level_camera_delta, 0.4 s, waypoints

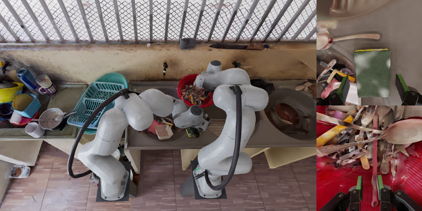R 405 1141 782, 6 100 -4, 41 2 91, 30. L 279 1192 493, 14 99 5, 30 0 -96, 88. Camera 1217, 1 86 51, 100 -2 0

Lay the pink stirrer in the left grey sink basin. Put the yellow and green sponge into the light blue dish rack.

R503512507501502499499 L506509501500499498500
